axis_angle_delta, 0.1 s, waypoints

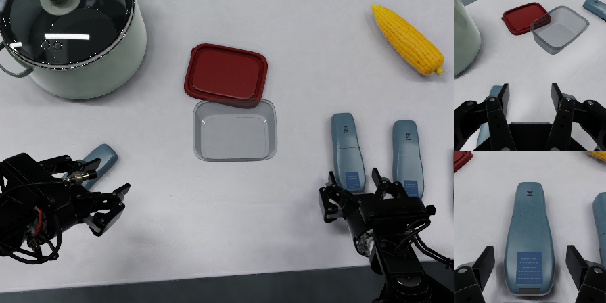R 383 -202 19, 81 8 -58, 10 -100 1, 75. L 343 205 121, 55 -45 -70, -63 -78 0, 62. Camera 147 11 877, 30 1 -95, 2 -100 -1

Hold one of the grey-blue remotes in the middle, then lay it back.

right position: 0.1 0.0 -0.1; rotation: 0.92 0.37 -0.15 0.1; gripper: 7.6
left position: -0.1 0.1 0.0; rotation: -0.79 0.52 0.33 0.7; gripper: 6.2
